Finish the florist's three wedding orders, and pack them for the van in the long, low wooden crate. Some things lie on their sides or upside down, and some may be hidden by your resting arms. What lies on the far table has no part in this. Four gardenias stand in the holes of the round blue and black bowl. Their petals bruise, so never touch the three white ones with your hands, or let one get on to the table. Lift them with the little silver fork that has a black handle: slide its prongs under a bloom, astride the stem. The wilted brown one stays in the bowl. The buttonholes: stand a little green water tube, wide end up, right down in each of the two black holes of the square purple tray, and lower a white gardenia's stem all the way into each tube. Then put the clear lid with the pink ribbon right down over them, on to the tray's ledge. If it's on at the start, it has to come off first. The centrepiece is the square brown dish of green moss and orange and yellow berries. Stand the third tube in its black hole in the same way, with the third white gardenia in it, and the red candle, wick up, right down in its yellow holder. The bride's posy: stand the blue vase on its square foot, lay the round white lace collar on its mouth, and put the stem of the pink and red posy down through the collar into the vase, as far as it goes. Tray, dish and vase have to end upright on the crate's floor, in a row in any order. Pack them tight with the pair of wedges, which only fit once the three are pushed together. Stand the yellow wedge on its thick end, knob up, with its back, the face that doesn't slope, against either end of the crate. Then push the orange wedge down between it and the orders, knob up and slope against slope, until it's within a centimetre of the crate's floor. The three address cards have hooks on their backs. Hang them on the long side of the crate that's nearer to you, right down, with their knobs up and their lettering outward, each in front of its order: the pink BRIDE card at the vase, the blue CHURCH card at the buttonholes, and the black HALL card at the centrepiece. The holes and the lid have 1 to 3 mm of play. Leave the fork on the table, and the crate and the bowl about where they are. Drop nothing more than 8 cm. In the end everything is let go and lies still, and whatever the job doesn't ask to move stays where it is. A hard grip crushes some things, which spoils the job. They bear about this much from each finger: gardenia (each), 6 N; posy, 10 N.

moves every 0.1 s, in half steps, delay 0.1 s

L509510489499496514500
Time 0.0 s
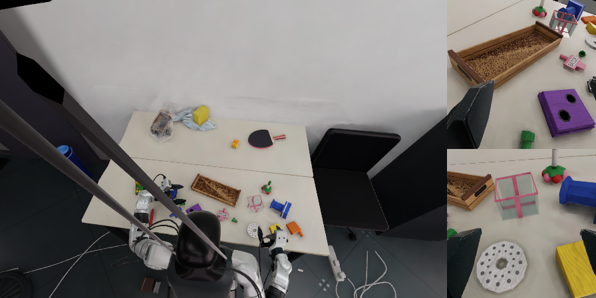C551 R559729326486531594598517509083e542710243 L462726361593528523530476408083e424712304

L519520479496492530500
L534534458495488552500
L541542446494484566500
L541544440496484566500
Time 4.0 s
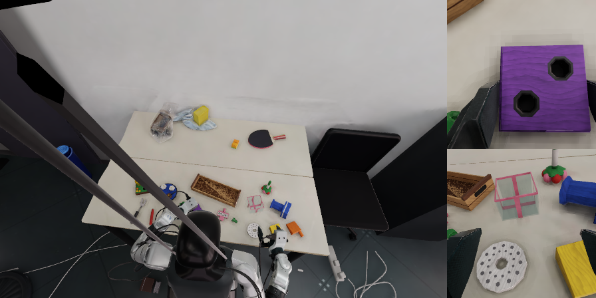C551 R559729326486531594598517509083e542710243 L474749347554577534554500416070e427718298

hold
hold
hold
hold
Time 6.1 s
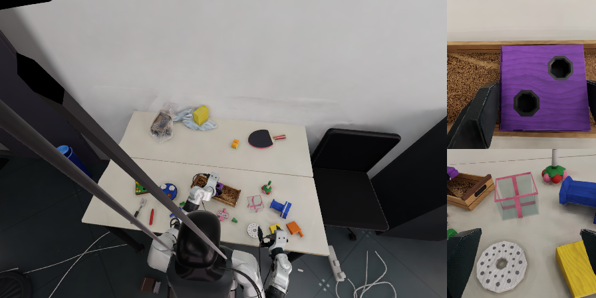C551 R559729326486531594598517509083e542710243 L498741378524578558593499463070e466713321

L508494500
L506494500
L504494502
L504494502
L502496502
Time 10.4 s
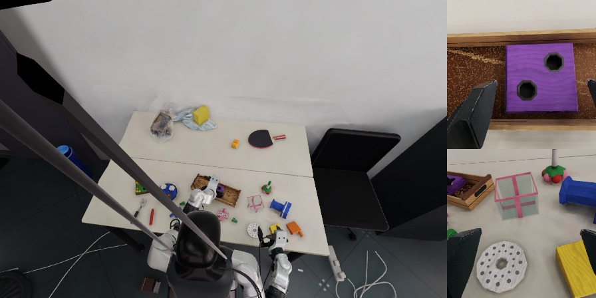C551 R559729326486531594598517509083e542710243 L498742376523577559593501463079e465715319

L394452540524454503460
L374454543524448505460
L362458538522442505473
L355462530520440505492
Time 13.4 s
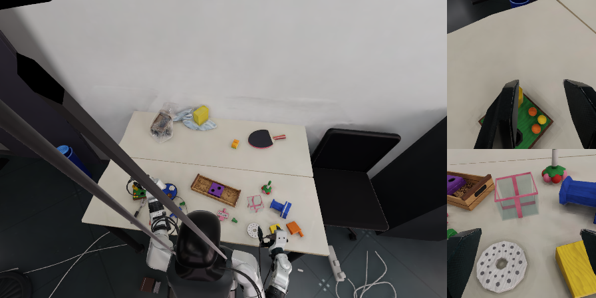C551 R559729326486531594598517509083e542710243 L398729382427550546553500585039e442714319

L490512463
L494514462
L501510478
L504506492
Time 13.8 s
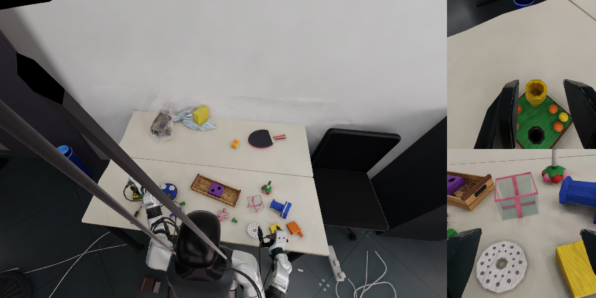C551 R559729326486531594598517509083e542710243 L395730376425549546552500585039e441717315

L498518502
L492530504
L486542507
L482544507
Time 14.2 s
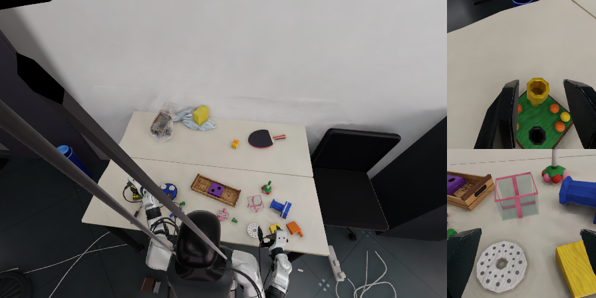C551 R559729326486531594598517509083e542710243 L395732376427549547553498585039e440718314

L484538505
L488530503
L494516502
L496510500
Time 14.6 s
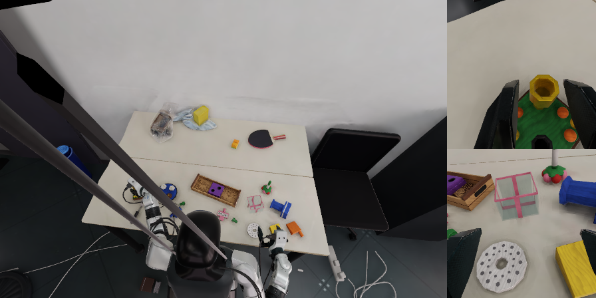C551 R559729326486531594598517509083e542710243 L392738377427550546552499585039e439717314

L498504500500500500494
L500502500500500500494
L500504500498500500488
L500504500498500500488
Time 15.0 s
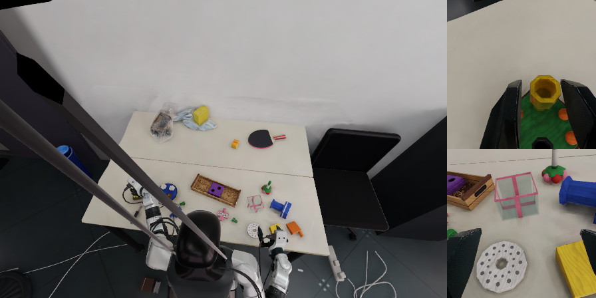C551 R559729326486531594598517509083e542710243 L392738377427550546552499585032e439717314

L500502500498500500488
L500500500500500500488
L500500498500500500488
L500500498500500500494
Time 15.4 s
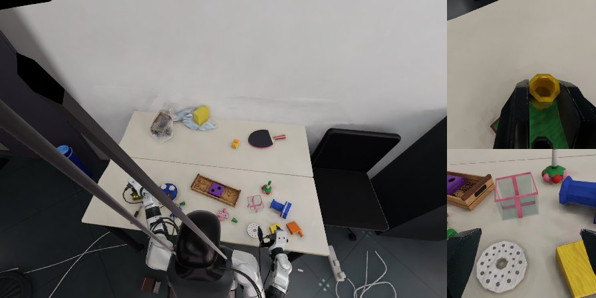C551 R559729326486531594598517509083e542710243 L392739377427550546552499585022e439717314

L500500500500500500494
L500500500500500500494
L500500500500500500504
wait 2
L500482500
L500462500
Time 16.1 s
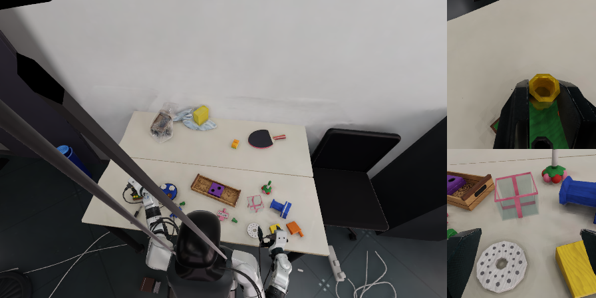C551 R559729326486531594598517509083e542710243 L392738377427550546553499585022e439717314

L515444511502514500500
L530436526502530498500
L561430547502558498500
L590430563500582498500
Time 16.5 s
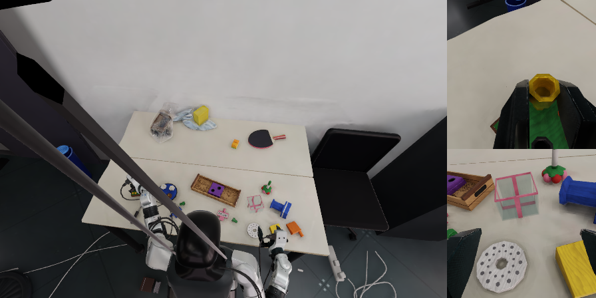C551 R559729326486531594598517509083e542710243 L394729379431549553561500579022e437715315

L622438563500598498500
L637450556498602496500
L649466544498600496500
L652482534496596496500
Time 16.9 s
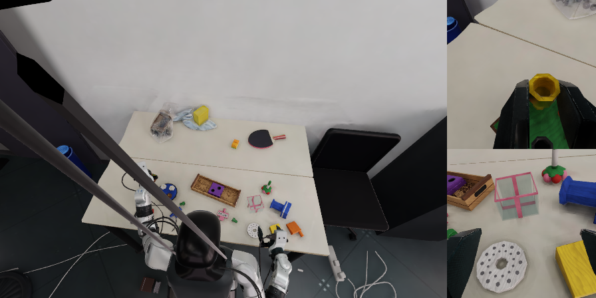C551 R559729326486531594598517509083e542710243 L413717390469549582594502534022e430710315

L658492523496592494500
L655496517498588494500
L653504507498586494500
L648508502498584494500
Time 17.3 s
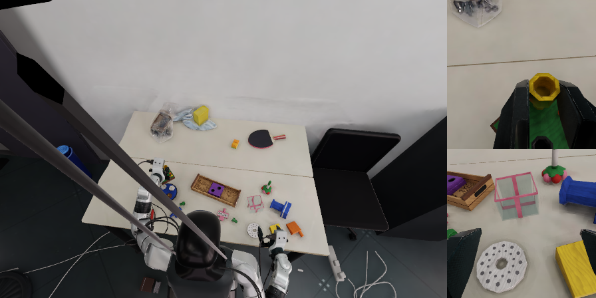C551 R559729326486531594598517509083e542710243 L440716393519551584598501478022e426704316

L640512496500580496500
L636516494502578496500
L632524489504576498500
L631528483504576498500
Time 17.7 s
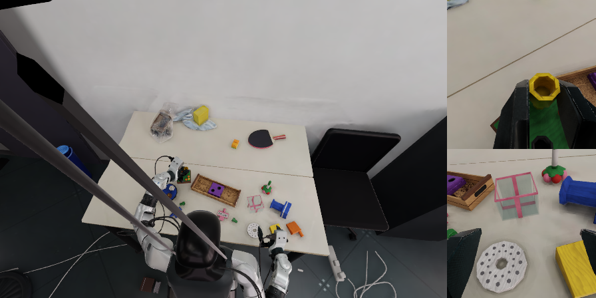C551 R559729326486531594598517509083e542710243 L469720392562551559570498428022e430700322

L611526480504566500500
L593522483504554500500
L554524491502532500500
L526524499502516498500
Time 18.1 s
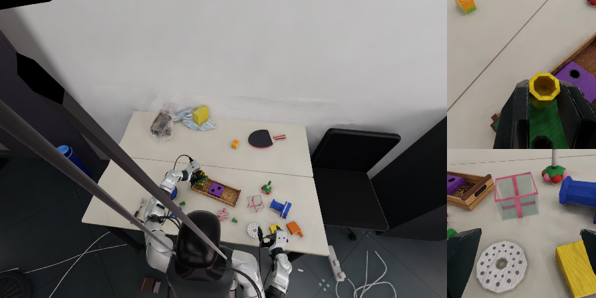C551 R559729326486531594598517509083e542710243 L486725388578551535542499409022e438700327

L506510506
L504494508504500494500
L502486508502498494500
L504484506502498494500
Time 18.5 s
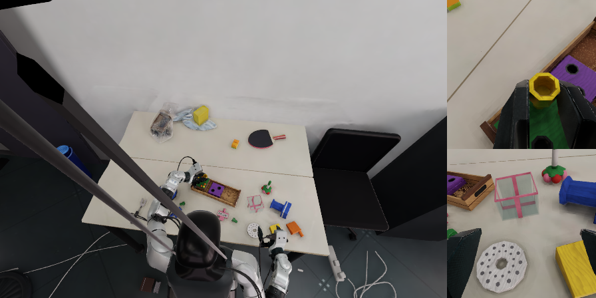C551 R559729326486531594598517509083e542710243 L487729387579552532538500407022e441700328

L504484506502498494500
L504484506502498494500
L502486506
L502490504
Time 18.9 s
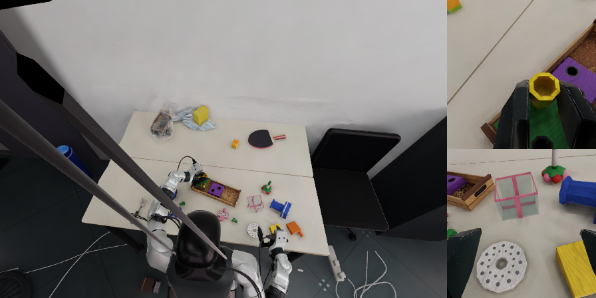C551 R559729326486531594598517509083e542710243 L488728387580551532538499407022e441700328

L502494502
L502496502
L502496500
hold
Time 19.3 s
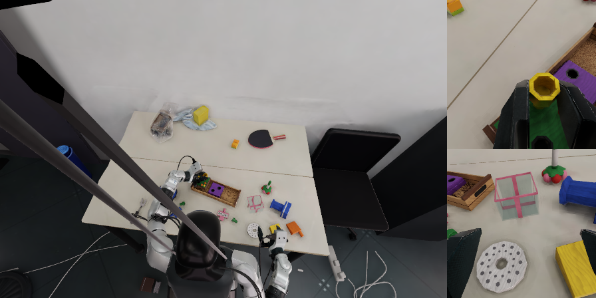C551 R559729326486531594598517509083e542710243 L488728388580550533538500408022e441700328

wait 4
L498502500
L498504500500500502500
L498508500
L498512500
L498516502
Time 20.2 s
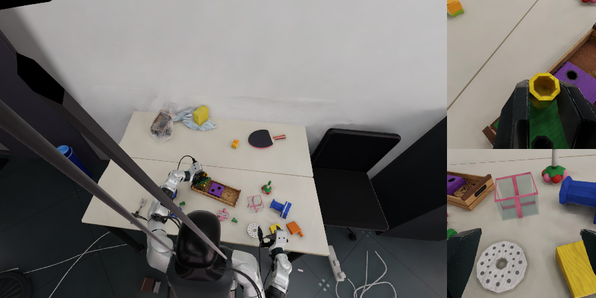C551 R559729326486531594598517509083e542710243 L488727388580550533538499408022e441700328

L500520500
L498524498
L498524498
L498528498
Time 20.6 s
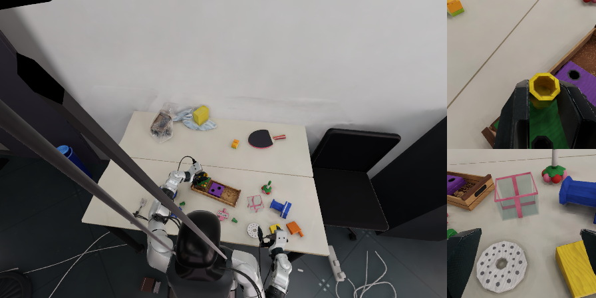C551 R559729326486531594598517509083e542710243 L488729388581549533538499408022e442701328

L498528498
L498528498
L498528496
L498522496
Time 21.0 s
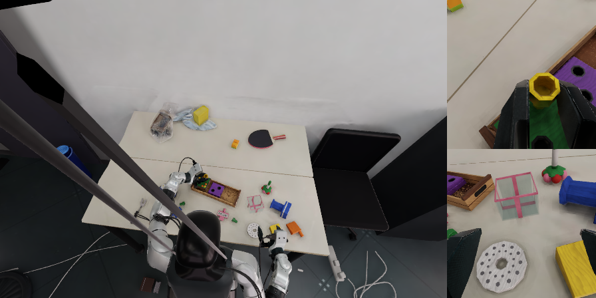C551 R559729326486531594598517509083e542710243 L488732389581549534539499408022e443702328

L498522496
L498524496
L500520496
L498522496
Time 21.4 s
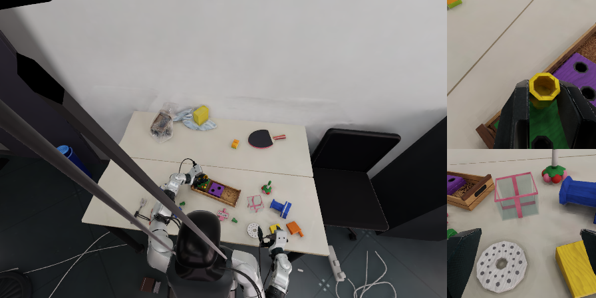C551 R559729326486531594598517509083e542710243 L488734389580549534539499408022e444702328

L500524496
L500522496
L498514496
L500508496
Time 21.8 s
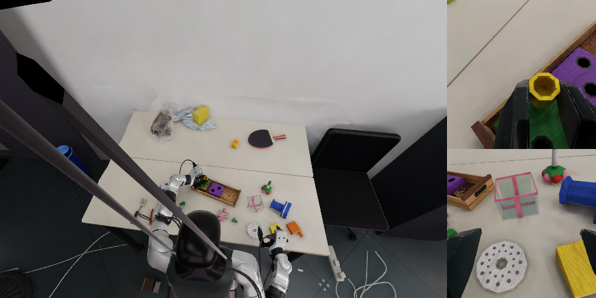C551 R559729326486531594598517509083e542710243 L488736389580549534539499408022e445703328

L500508496
L500508496
L500508496
L500506496
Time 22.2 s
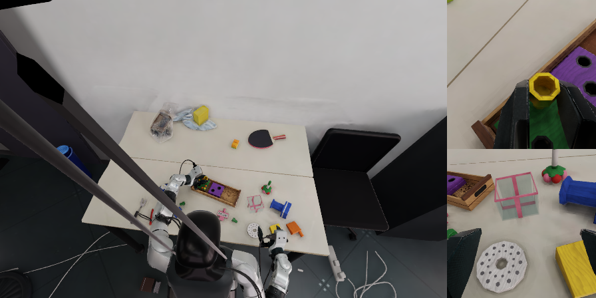C551 R559729326486531594598517509083e542710243 L488737388580549534539499408022e445703328

L500504498
hold
hold
hold
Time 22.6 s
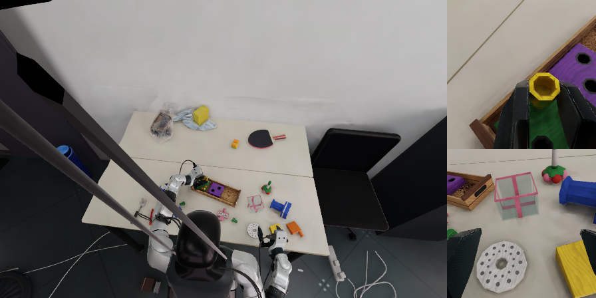C551 R559729326486531594598517509083e542710243 L488737388580550533538500408022e445703328

hold
L500500500500500500514
L500500500500500500509
hold
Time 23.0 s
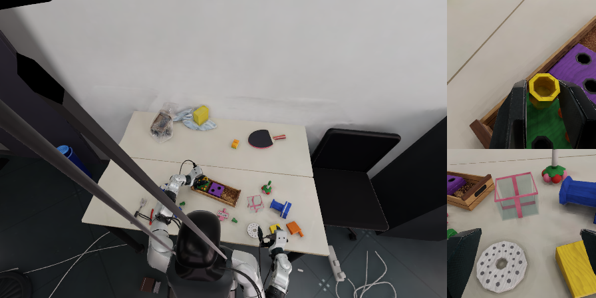C551 R559729326486531594598517509083e542710243 L488737388580550533538500408029e445703328

hold
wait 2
L494488496
L488476495
L477458487498502504500
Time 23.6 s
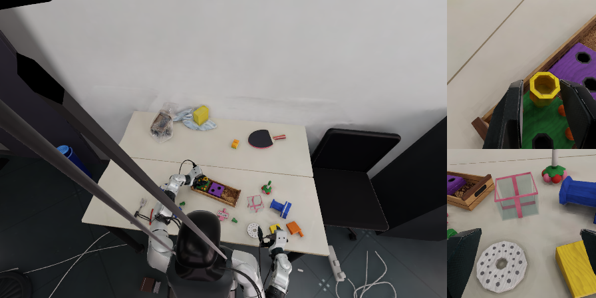C551 R559729326486531594598517509083e542710243 L487737388579551533538500408031e443702328

L471444482496502504500
L458464466486506535500
L453490451477512561500
L446516437471514588500
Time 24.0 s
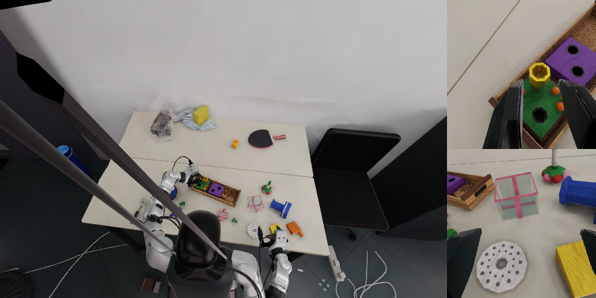C551 R559729326486531594598517509083e542710243 L480729384573562529535502407031e437698327

L440530429469512598500
L434538424470510602500
L430540422472508604500
L430540424476506600500
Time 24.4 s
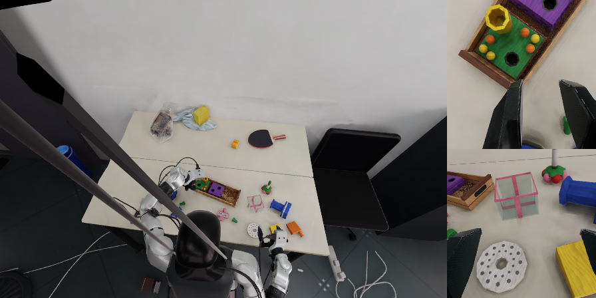C551 R559729326486531594598517509083e542710243 L472731372528595510523503403031e438687331

L432538428479506593500
L441530445486502573500
L452520461491500557500
L471508482496498530500
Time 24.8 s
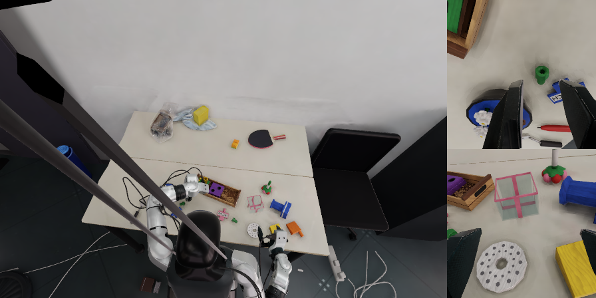C551 R559729326486531594598517509083e542710243 L463737360478598497515500401031e446682334

L484502497501498514500
L492500504
L496498506
L498498506
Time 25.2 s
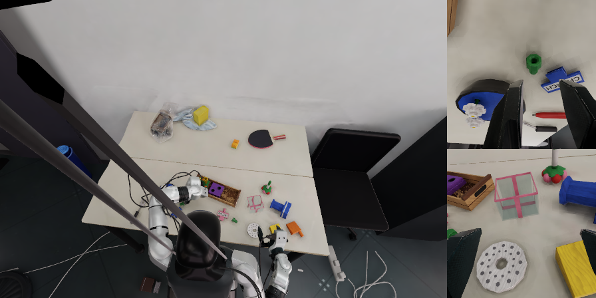C551 R559729326486531594598517509083e542710243 L461738357469595495515499401031e448682334

L498498508
L498498506
L500498504
hold
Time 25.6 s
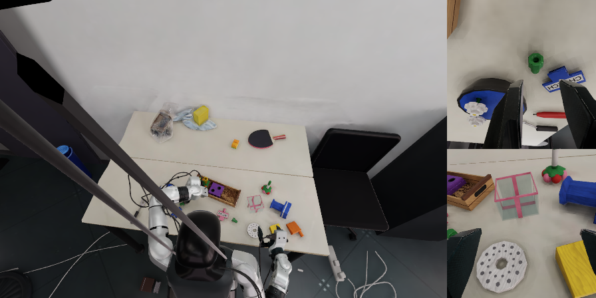C551 R559729326486531594598517509083e542710243 L460738358468595496515500401031e448682334

hold
hold
hold
L496520500
L490542501500496500500
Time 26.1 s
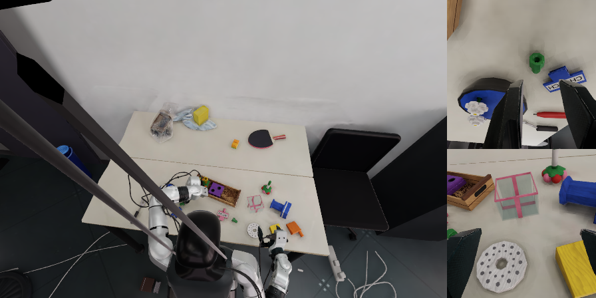C551 R559729326486531594598517509083e542710243 L460738358469595496515501401031e448682334

L488550501
L492544502
L494532502
L496526502
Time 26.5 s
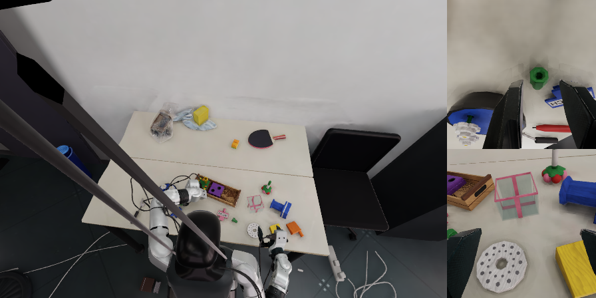C551 R559729326486531594598517509083e542710243 L459746358469595495517500402031e448687334

L496516500
L498510500
L498504498500502500494
L498504498500502500494
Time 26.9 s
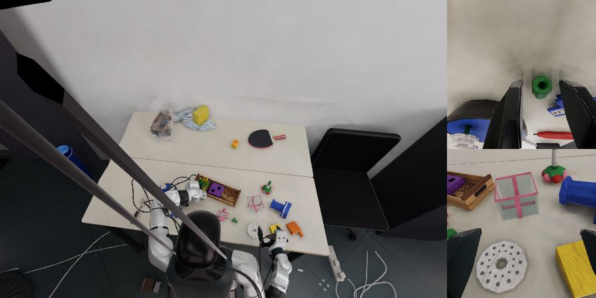C551 R559729326486531594598517509083e542710243 L459748358469595495517501402030e448689333

L500504498498502500488
L500504496498500500488
L498504498498500500488
L498502496500500500491
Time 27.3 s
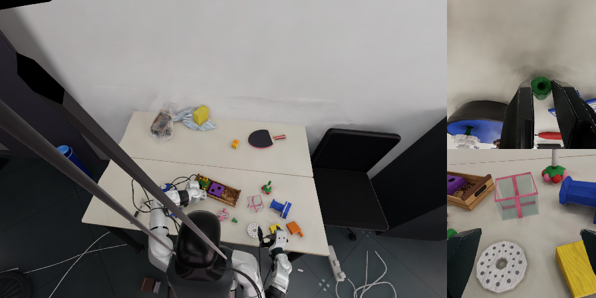C551 R559729326486531594598517509083e542710243 L459748358469595496517501401017e448689333

L498502498500500500494
L498502498500500500494
L500502498498500500504
hold
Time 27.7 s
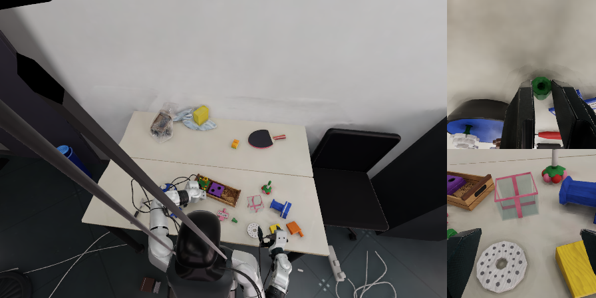C551 R559729326486531594598517509083e542710243 L458748358469595496517501401016e448689333

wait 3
L502482498
L502464498
L516448507505498488500
L531444516511496475500
L568438532521492449500
